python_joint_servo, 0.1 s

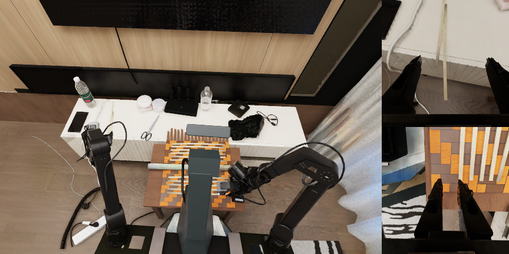R joints 61 79 -29 8 -15 -39, 134 -133 125, -1 38 -93, 100 4 0, 15. L joints 36 98 -29 -66 -25 -4, 398 507 144, 84 18 -51, 20 -98 -1, 79. Camera -147 26 1049, 56 3 -83, 6 -100 1
right.servo_j([1.069, 1.380, -0.504, 0.147, -0.262, -0.672])
right.gripper.move(0.015)
left.servo_j([0.622, 1.702, -0.510, -1.147, -0.437, -0.074])
left.gripper.move(0.079)

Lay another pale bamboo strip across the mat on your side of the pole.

right.gripper.move(0.016)
left.servo_j([0.621, 1.702, -0.510, -1.146, -0.436, -0.074])
left.gripper.move(0.076)
